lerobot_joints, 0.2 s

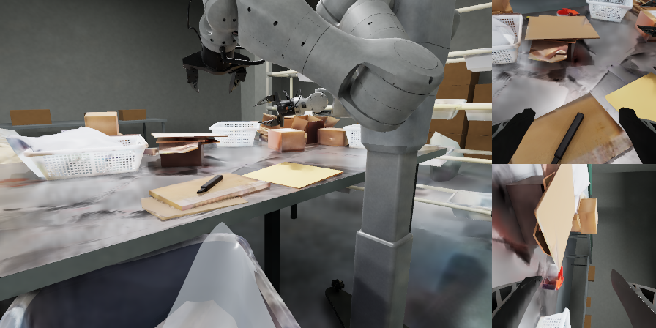R joints -67 -57 48 -99 -53 5 16, 565 -6 219, 81 55 -18, 14 11 98, 71. L joints 132 -65 -166 -129 -18 48 -81, 255 398 302, 75 -33 -57, -39 -92 3, 82. Camera -381 778 266, 78 -59 -21, -61 -80 -2
{"right_j1.pos": -66.5, "right_j2.pos": -57.0, "right_j3.pos": 47.9, "right_j4.pos": -99.4, "right_j5.pos": -52.7, "right_j6.pos": 5.4, "right_j7.pos": 15.5, "right_grip.pos": 87, "left_j1.pos": 131.7, "left_j2.pos": -64.8, "left_j3.pos": -165.6, "left_j4.pos": -128.6, "left_j5.pos": -17.5, "left_j6.pos": 48.5, "left_j7.pos": -81.1, "left_grip.pos": 100}

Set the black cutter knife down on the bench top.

{"right_j1.pos": -67.0, "right_j2.pos": -54.4, "right_j3.pos": 49.4, "right_j4.pos": -101.5, "right_j5.pos": -51.0, "right_j6.pos": 4.2, "right_j7.pos": 16.5, "right_grip.pos": 87, "left_j1.pos": 131.7, "left_j2.pos": -64.8, "left_j3.pos": -165.6, "left_j4.pos": -128.6, "left_j5.pos": -17.5, "left_j6.pos": 48.5, "left_j7.pos": -81.1, "left_grip.pos": 100}
